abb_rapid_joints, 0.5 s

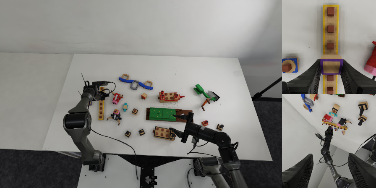R joints 8 42 -34 60 54 74, 169 -113 259, 45 77 -44, -85 23 -47, 60. L joints 7 106 -67 -3 39 2, 396 344 50, 27 4 -96, 13 -99 0, 31. Camera -81 34 996, 48 3 -88, 4 -100 -1
T_ROB_R: MoveAbsJ [7.8,42.0,-33.6,60.2,54.4,74.2], vmax, fine, tool0;
T_ROB_R: g_MoveTo 59.5;
T_ROB_L: MoveAbsJ [7.2,106.4,-66.6,-2.8,38.8,1.7], vmax, fine, tool0;
T_ROB_L: g_MoveTo 30.8;

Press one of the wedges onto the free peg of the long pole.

T_ROB_R: g_MoveTo 60.0;
T_ROB_L: MoveAbsJ [7.3,107.0,-65.6,-2.9,37.5,1.9], vmax, fine, tool0;
T_ROB_L: g_MoveTo 0.0;
